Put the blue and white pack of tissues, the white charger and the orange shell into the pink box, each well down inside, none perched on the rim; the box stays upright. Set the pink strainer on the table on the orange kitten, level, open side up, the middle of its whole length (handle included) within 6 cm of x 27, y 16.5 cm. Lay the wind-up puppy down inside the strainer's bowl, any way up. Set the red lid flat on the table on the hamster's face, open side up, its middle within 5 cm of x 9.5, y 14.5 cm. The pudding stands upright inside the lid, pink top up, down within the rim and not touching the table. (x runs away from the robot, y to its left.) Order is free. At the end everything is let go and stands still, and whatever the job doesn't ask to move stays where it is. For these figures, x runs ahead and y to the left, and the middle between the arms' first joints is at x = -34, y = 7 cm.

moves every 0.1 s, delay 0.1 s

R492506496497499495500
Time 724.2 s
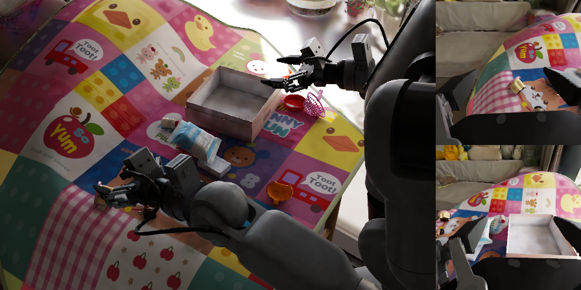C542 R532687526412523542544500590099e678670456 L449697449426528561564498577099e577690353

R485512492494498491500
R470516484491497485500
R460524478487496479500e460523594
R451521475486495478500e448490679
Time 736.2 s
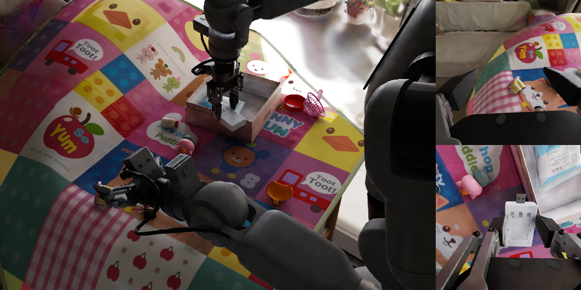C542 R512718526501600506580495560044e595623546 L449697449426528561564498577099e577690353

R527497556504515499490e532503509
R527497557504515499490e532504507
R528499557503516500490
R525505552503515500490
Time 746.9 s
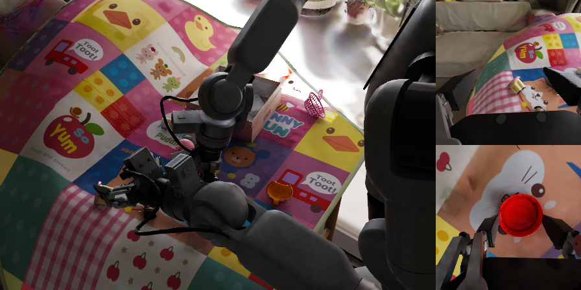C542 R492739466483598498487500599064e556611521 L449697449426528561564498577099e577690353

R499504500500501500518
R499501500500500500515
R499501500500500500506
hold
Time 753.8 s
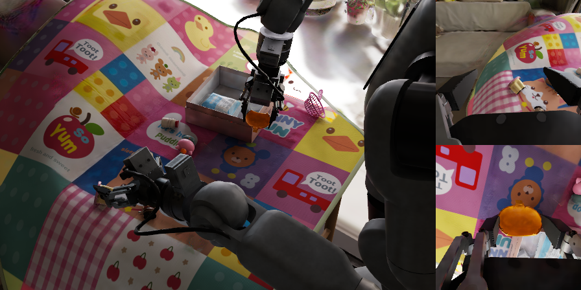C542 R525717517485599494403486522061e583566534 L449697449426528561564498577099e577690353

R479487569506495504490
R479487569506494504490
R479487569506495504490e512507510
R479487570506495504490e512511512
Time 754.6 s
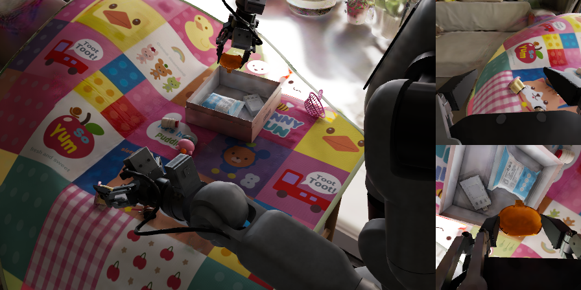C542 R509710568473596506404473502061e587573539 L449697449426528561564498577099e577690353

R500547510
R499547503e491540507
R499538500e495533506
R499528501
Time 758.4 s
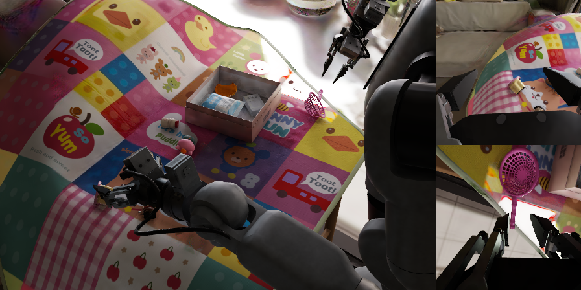C542 R580723567459591488411464529035e655584544 L449697449426528561564498577099e577690353

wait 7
R498505499495500498494
R496511498490500497494
R492515500489500498490e483525511
R492519501489500497492e464517515
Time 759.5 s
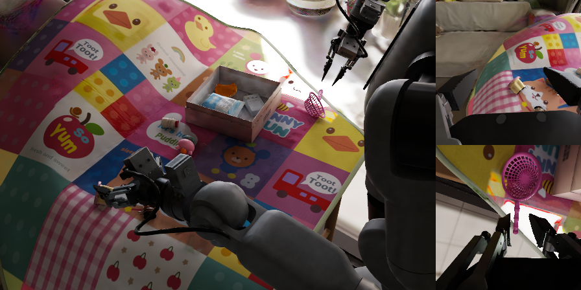C542 R579726565462590479410470533029e652588546 L449697449426528561564498577099e577690353

R490525499494500497495
R490530496
R494525492
R496518494e492513503
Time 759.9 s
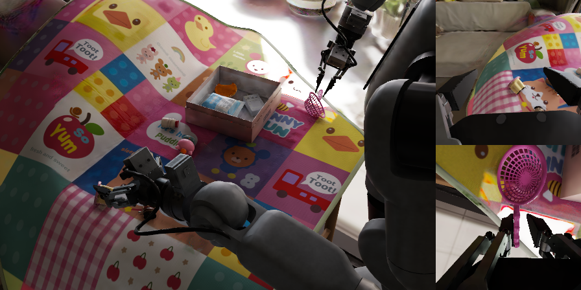C542 R575737563465589472409475534023e639594551 L449697449426528561564498577099e577690353

R497509499500500500477e500509501
R499503500500500501477
R500500501500500500487
R500500500500500500490
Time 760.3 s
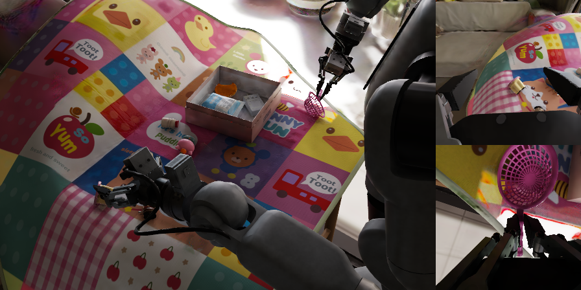C542 R574739563465589471409475534011e638596551 L449697449426528561564498577099e577690353

R500500500500500500490
R500500500500500500490
R500492500
R499483500
R498469500
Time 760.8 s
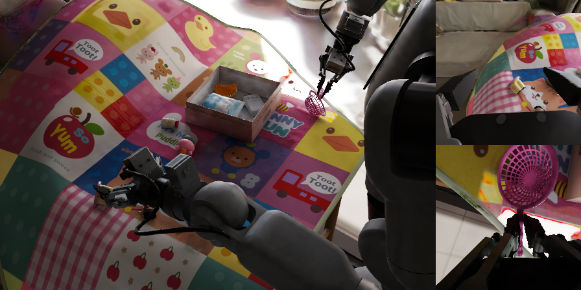C542 R574735563465589472409476534011e642595550 L449697449426528561564498577099e577690353

R499460499
R496466499e542502488
R496476498e534509489
R495487498
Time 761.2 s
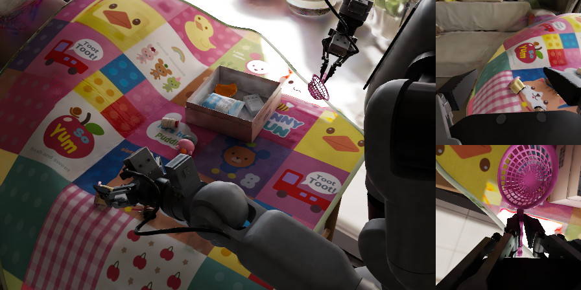C542 R575724563466590471409477534011e652593547 L449697449426528561564498577099e577690353

R495494499
R498499499
hold
hold
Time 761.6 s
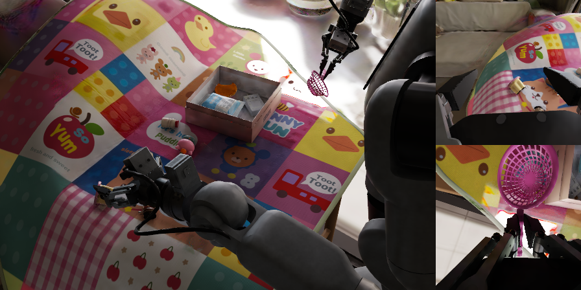C542 R574722563465589471409475534011e655594546 L449697449426528561564498577099e577690353

R490498492499504499490
R481497485497508498490
R465494470493512497490
R455494462491516495490
R450494455491517493490
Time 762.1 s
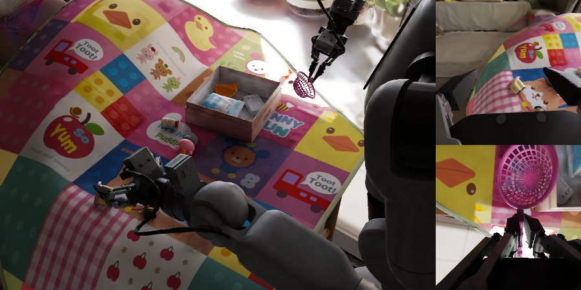C542 R564720557464589471416482551011e650593548 L449697449426528561564498577099e577690353

R449494455491518493490e470500508
R449493454490518494490e472506507
R448492454490519495490
R447492455490519494490
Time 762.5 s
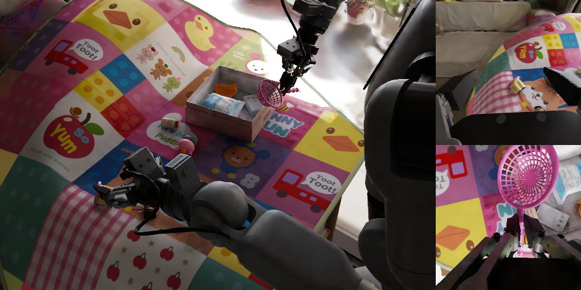C542 R539717538463588470437500578011e635592551 L449697449426528561564498577099e577690353

R449493455490519493490
R449494457491518494490e464512502
R449493456491518494490e464515501
R449492456490519494490
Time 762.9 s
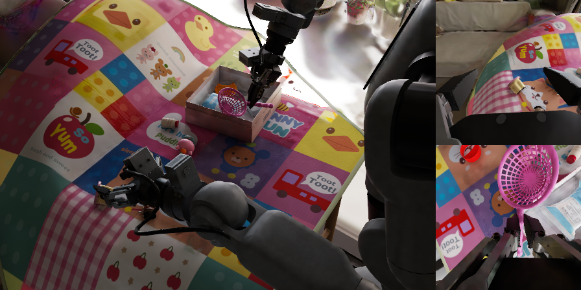C542 R518714521463587468464518592011e618594552 L449697449426528561564498577099e577690353

R447492457491519494490
R448494460491519494490
R448493459491519494490
R448493461491520494490
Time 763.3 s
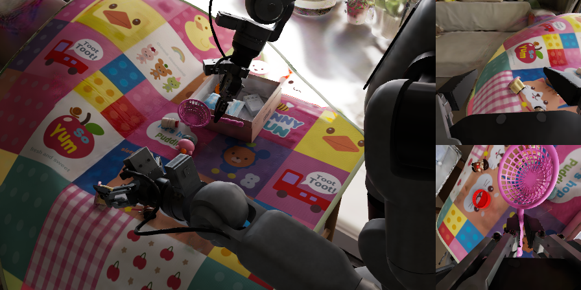C542 R496711503461586467496534594011e600599549 L449697449426528561564498577099e577690353

R447492460491519494490e451506483
R447493461491519494490e451506479
R446493463492520495490
R450499465492520494490
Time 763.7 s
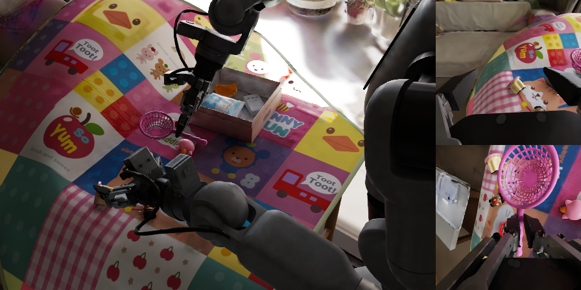C542 R474708486459585467527546585011e581604542 L449697449426528561564498577099e577690353

R454504466491519494490
R470523480495511497490e480541482
R486540493499503500490e493548488
R498551499
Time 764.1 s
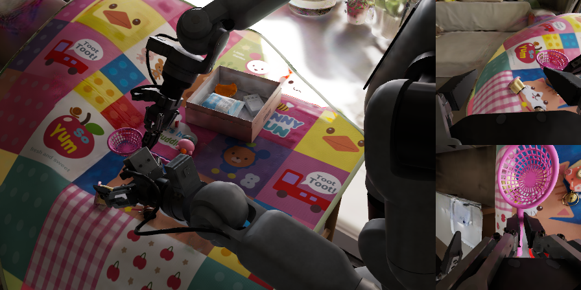C542 R462717477458585468542550576011e569615534 L449697449426528561564498577099e577690353

R499548499
R500539502
R502533503e501526492
R500522502e502521494
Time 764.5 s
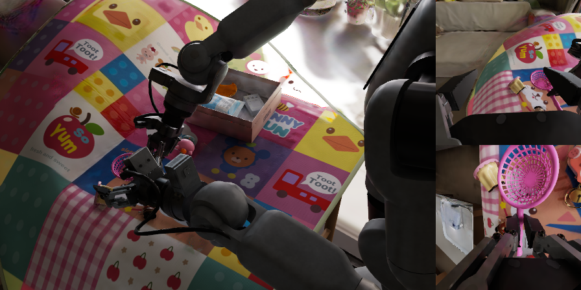C542 R461733477458585467542550576011e568626530 L449697449426528561564498577099e577690353

R500515500
R499506500500501500540
R500502501500500500540
R500501500500500500533
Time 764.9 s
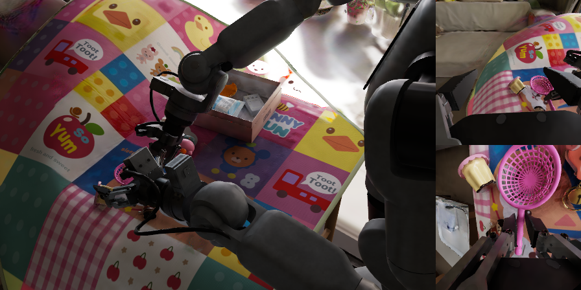C542 R461737477458585468543550575027e568630529 L449697449426528561564498577099e577690353

R500501500500500500514
hold
hold
hold
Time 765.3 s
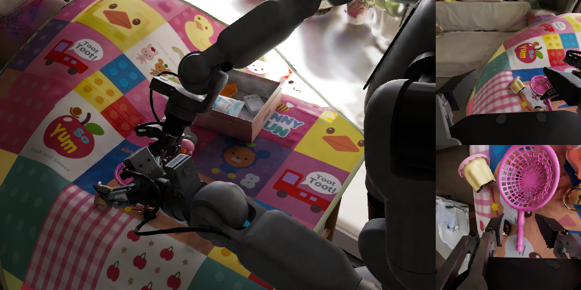C542 R461737477458585467543550575050e569630529 L449697449426528561564498577099e576690352

R501489501 L503505501496504498500
R501477501 L506509501493508496500
R513466515 L507510502490511496490e466492468
R528464527 L508512502488513495490e458489465
R540470539 L509514502487514494487
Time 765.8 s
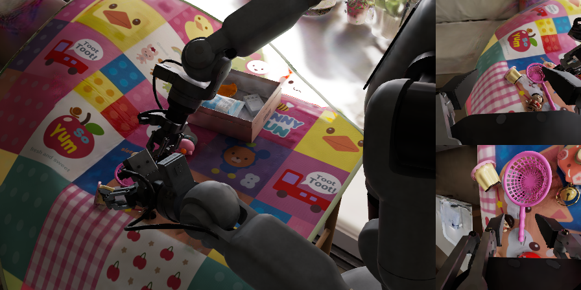C542 R467726484458585468543550575050e577624536 L452703449439543566575504566091e565687343

R544473537e551486532 L510515503488514494492
R546476538e554488528 L509516502487514494489
R545475538 L509517502487514494492e416447448
R544473538 L507517500486514495490
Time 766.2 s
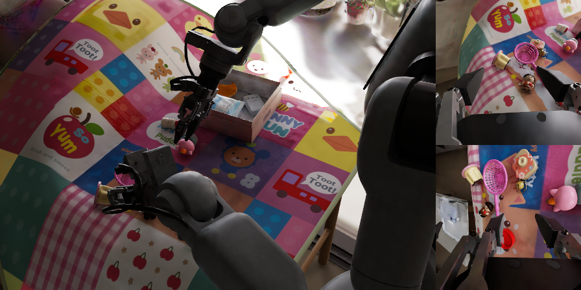C542 R483718499458585468543550575050e595618547 L457708451456558569586505550080e546678332

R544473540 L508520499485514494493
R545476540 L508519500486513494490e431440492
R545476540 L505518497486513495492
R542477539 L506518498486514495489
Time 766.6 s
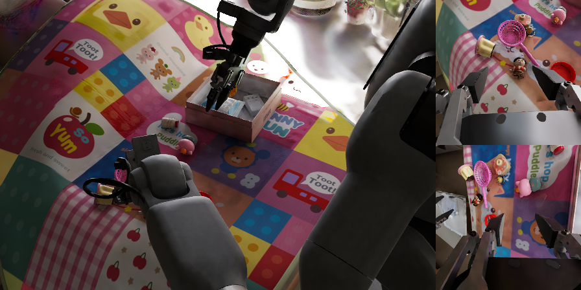C542 R504706518458585467543550575050e618608552 L462716451479576561596504527067e512651324

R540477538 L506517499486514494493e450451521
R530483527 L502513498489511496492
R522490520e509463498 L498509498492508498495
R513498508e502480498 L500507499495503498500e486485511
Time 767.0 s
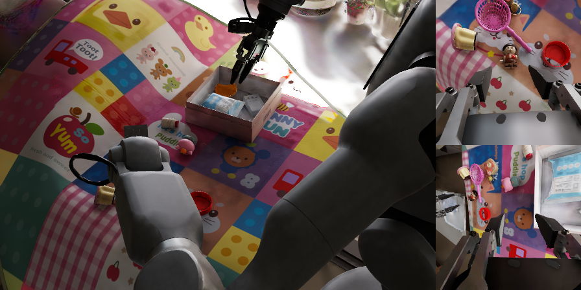C542 R516699530457584467543551575050e630599553 L465722451494586551599501510057e497637330

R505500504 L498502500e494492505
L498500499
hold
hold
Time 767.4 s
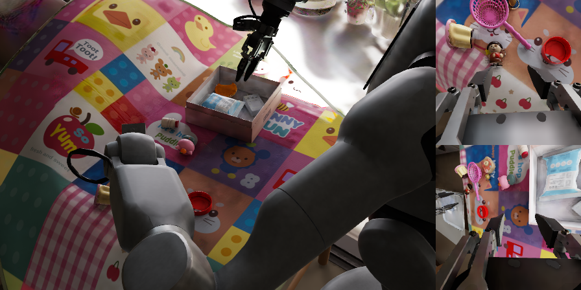C542 R518699531458585468543550575050e631595552 L465722451495587549599500510056e494634332

L493506504
L487512507500499500500
L480521513500497500500
L475529516500496500500e488507527
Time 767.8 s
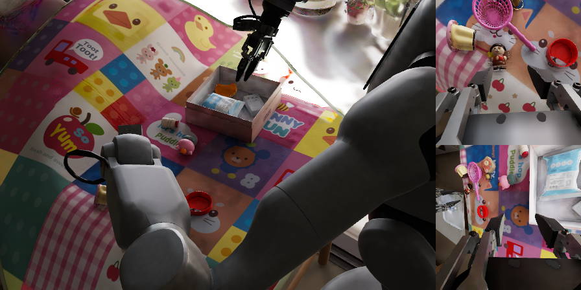C542 R518699531458585467543550575050e631595552 L461726455494587550599500512056e493636337

L483532516500497500500e489505527
L488529511
L494522509
L496517506
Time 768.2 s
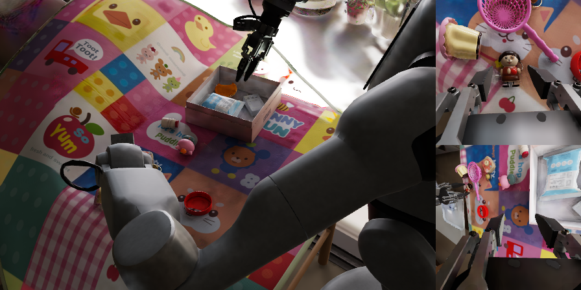C542 R518699531458585467543550575050e631595552 L456737462493586550599500514056e490639345

L498510502499499500460e496498508
L500504500499500500460e496495504
L500500500500501500460
L500501500500500500469
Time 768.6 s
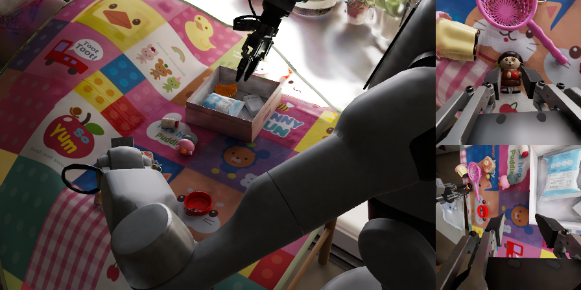C542 R518699531458585467543550575050e631595552 L456740462493587549599500514032e489639348

L499501500500500500469
L500501500500500500469
L500490500
L500480500
L499473502
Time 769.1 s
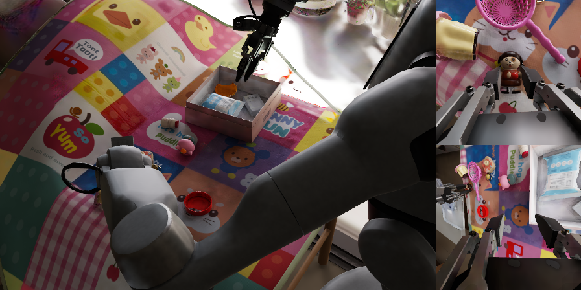C542 R518699531458585467543550575050e631595552 L456737461493587549599500514032e489637347

L500473502
L501484502e495485498
L500494502e496489501
hold
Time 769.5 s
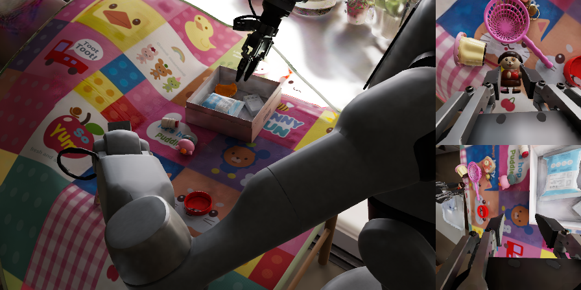C542 R518699531458585467543550575050e631595552 L456730462493587549599500514032e488634346

hold
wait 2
L498497508500495500490
L496493517500490500490
L496487534501482500490
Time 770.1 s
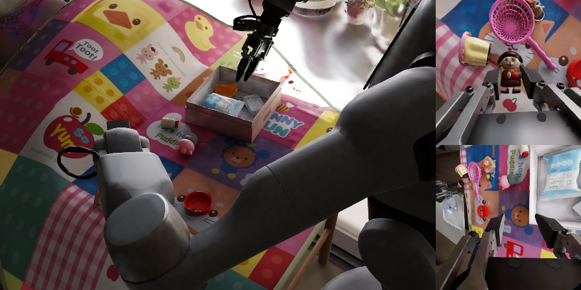C542 R518699531458585467543550575050e631595552 L454729465489587548598501522032e486634350

L494483544501475500490e489502540
L496483546500476500490e489503546
L491483542500478501490
L492501526500486500490
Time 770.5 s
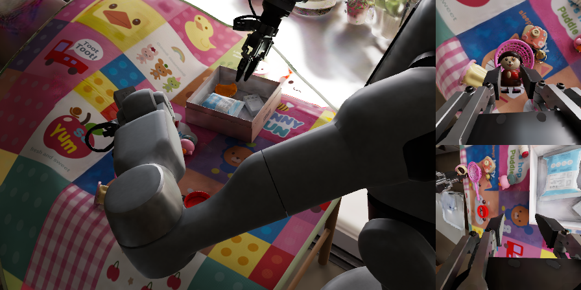C542 R518699531458585467543550575050e631595552 L451722483472587541583501556032e484637363

L496517512500493499490
L496524500499496499490e497495511
L499520500e495488509
L497514499
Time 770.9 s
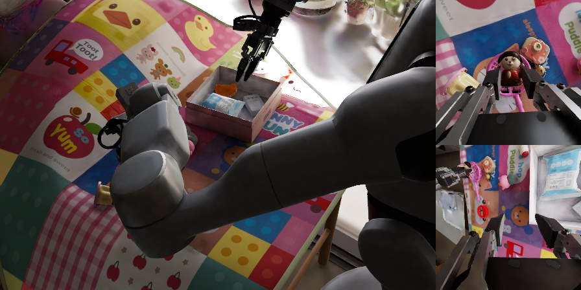C542 R518699531458585467543550575050e631595552 L451729486470587540580500561032e484639371

L499513499
L500513500
L501513499e496491507
L501509499500500500514e494486507
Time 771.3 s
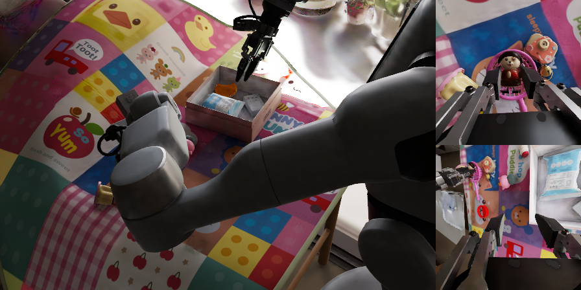C542 R518699531458585467543550575050e631595552 L451734486470587540579499561032e483638373

L498501500500500501512
L499499501500500500510
hold
hold
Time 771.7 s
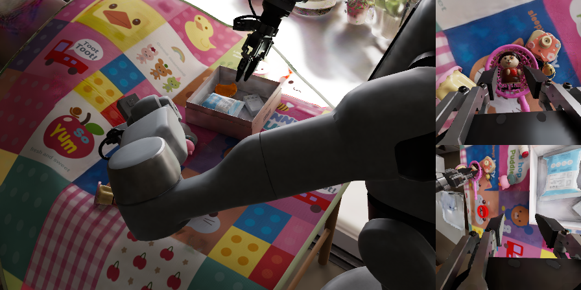C542 R518699531458585467543550575050e631595552 L450734486470587540579500561042e482635374

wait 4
L500489500
L500478500
L496470499500499500500
L495470496500497499500e494477496
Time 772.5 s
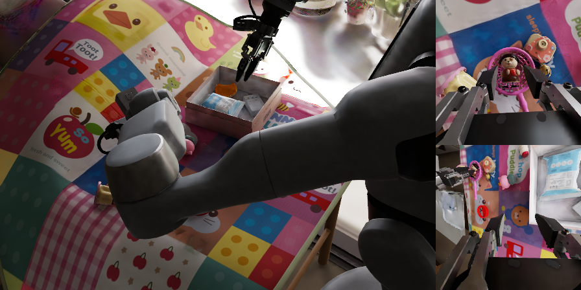C542 R518699531458585467543550575050e631595552 L450728485470587539579500561042e481632374

L491480492498488495509e494480505
L487489488495480491509
L483496486494476488515
L477496483493473488510
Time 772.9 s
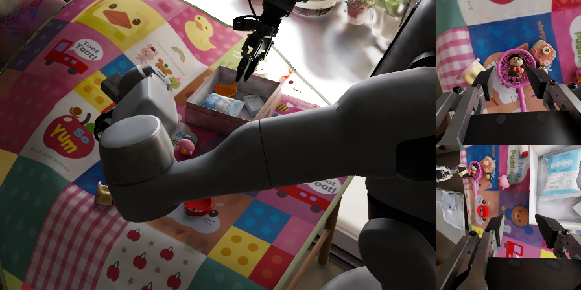C542 R518699531458585467543550575050e631595552 L447723481475593526561494579053e480627377

L474497481493471488515
L475498481493472488511e501496525
L474499480493473488515e502498526
L473498480493473489510
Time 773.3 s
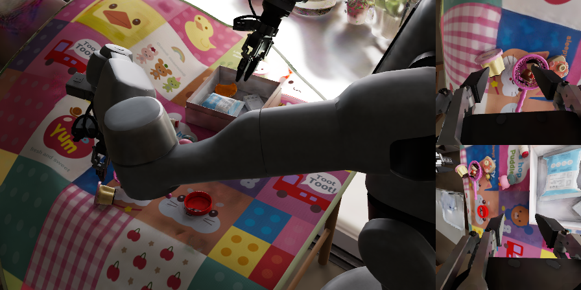C542 R518699531458585467543550575050e631595552 L439722473487599507524496597071e481627387

L480500484495480492509
L485501488497486495505
L492500494499493498500e503508506
L496500498e502508501
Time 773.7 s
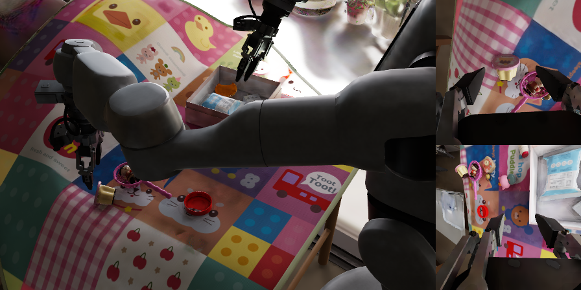C542 R518699531458585467543550575050e631595552 L434721469494600500504500600079e482627394

L502502500
L501502498
L501501498
L501501499
L501501499
L501502498
L501502498
L501501499
L500501499
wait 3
L503511496
L506521494
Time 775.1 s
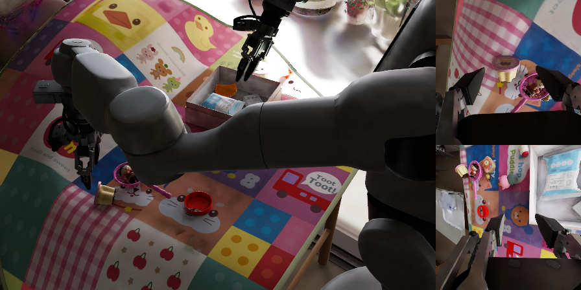C542 R518699531458585467543550575050e631595552 L434722469494600501503499600080e482630394

L506532494
L503537497
L501530498e509520510
L500521498e508517509
